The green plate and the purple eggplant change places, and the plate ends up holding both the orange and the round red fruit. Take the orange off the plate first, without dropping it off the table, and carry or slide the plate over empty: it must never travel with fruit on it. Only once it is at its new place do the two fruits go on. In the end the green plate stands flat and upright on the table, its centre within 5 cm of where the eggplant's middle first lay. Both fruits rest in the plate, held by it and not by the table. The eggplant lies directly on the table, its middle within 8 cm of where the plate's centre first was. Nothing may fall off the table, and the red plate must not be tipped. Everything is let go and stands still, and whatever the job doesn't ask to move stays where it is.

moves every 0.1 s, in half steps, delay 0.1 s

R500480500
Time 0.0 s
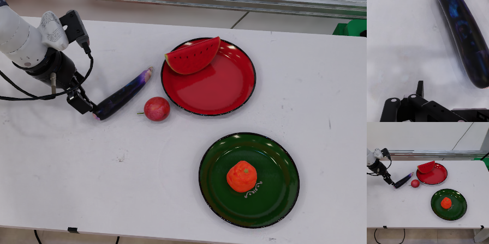C561 R445692372529595513545498411089e347621334

R502460498
R520438493
R533428484
R562432467500502504500
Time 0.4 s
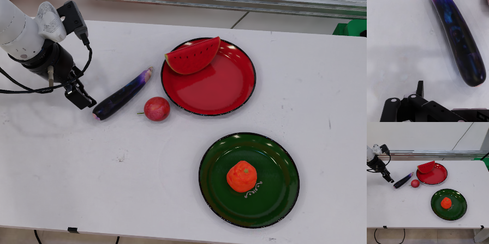C561 R447683371529595512545498411089e350616335

R586442453498502506500
R605460440499502510500
R611476438497502510500
R615490434497504512500
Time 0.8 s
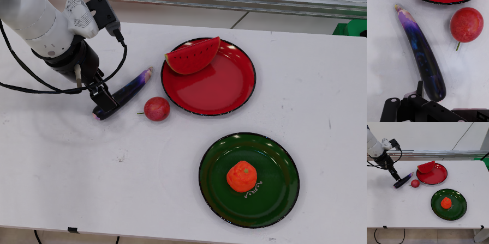C561 R464673361525596511546498411089e366602340

R613498436497504512500
R615500432497504512500
R615500432497502512500
R615502432497502512500
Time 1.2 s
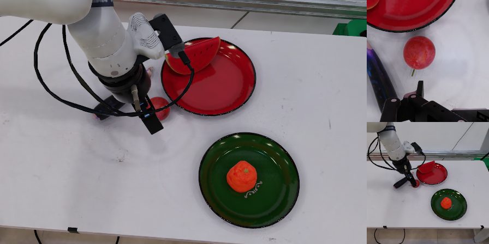C561 R487672348518598507546498411089e393588343

R615502432497504512500
R613502432497504512500
R613502432495502512500
R603504439495502512500
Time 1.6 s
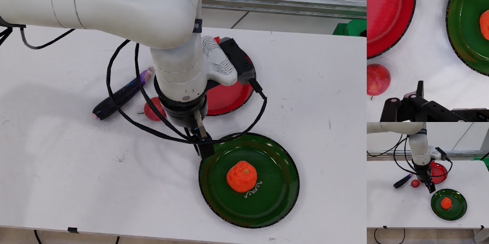C561 R510672335510599504546499411089e423580340

R593504443497502510500
R577504450497502510500
R566502456497500510500
R548502467498500506500
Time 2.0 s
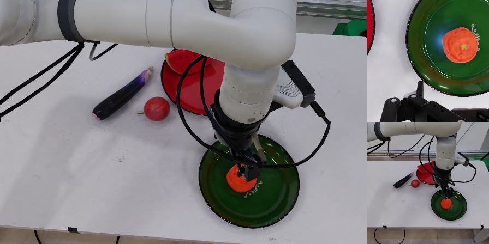C561 R528672325503600501546499411089e447579333

R537502474498502504500
R519502487
R508502494
hold
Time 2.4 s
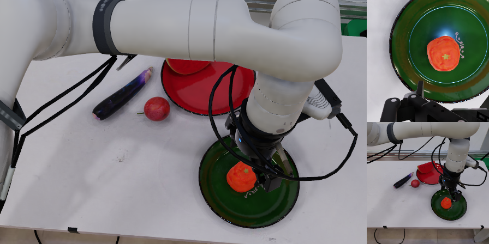C561 R534672321500600500545500411089e457580329

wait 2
R507514510
R515526521
R513554519
R509574512
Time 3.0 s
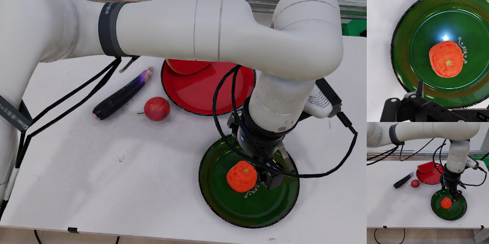C561 R536676323500600500545500411089e458583330

R502574504
R500564504
R498546502
R496534502
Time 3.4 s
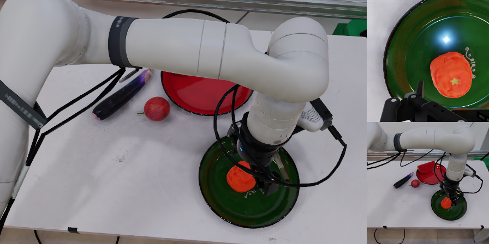C561 R537690324500600500545500411089e460589334

R498524502
R500524502
R500522502
R498522502
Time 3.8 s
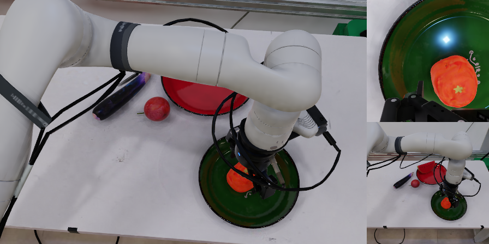C561 R537695324500600500545500411089e460591335

R498514502
R498506502
hold
hold
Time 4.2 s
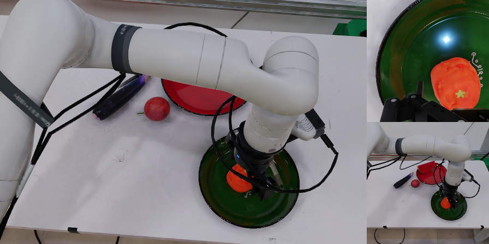C561 R537697324500600499545500411089e460592336

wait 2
R500500500502500500460
R500500500502500500460
R500498500500500500460
R500500500500500500460
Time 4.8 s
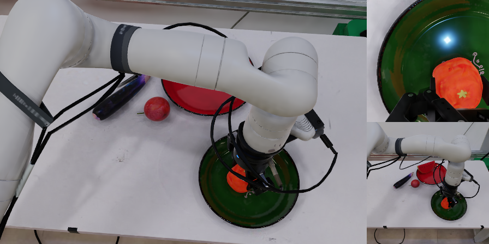C561 R536697325500600500545500411057e460592336

R500500500500500500460
R500500500500500500460
R500500500500500500460
R498478500
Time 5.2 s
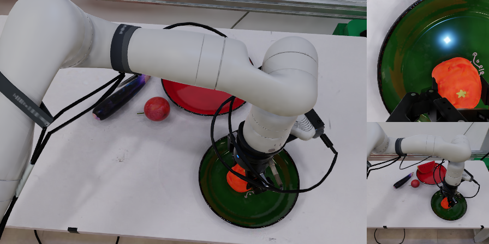C561 R536697325500600500545500411055e459592335

R494458500
R468442504502498500490
R440440509
R403452517500494500490
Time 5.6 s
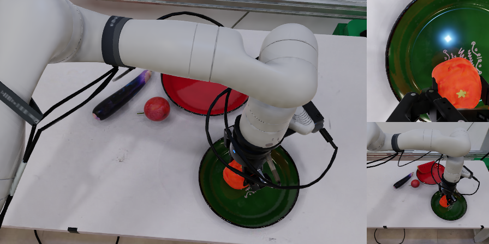C561 R532689324499600501545501411055e455588335

R381466520500492498490
R367480523500492498490
R365486523500492498490
R363492523500492500490
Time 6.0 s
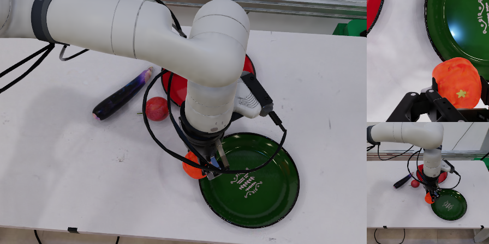C561 R508683328500600501549501413055e432583340

R363496521500492500490
R363498521500492498490
R363498521500490498490
R365504521500490498490
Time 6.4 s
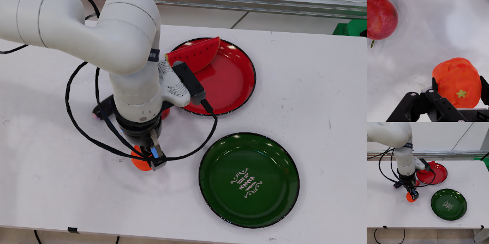C561 R479683332499600501553501416055e404584343

R369510521500492498490
R385526518500492498490
R403536515500492498490
R434548509
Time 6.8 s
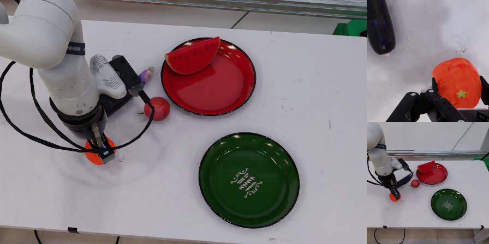C561 R454687335500600501558501418055e379592342

R460554506
R482546501
R494534498
R500518500
